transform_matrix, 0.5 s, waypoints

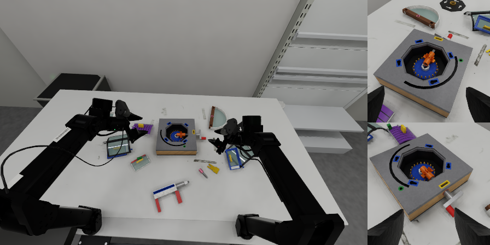R 336 -180 177, 48 65 -59, 82 -58 3, 56. L 354 144 215, 43 -73 -54, -86 -51 0, 87. Camera -59 -33 739, 64 -1 -77, 2 -100 3
right matrix: 0.320 0.815 0.483 0.336 0.493 -0.578 0.650 -0.180 0.809 0.030 -0.587 0.177; gripper: 0.056
left matrix: 0.276 -0.860 0.428 0.354 -0.459 -0.510 -0.728 0.144 0.845 0.005 -0.535 0.215; gripper: 0.087

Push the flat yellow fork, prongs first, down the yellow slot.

right matrix: 0.354 0.835 0.420 0.230 0.612 -0.547 0.571 -0.264 0.707 0.055 -0.705 0.083
left matrix: 0.277 -0.860 0.428 0.354 -0.459 -0.509 -0.728 0.144 0.844 0.005 -0.536 0.215; gripper: 0.088
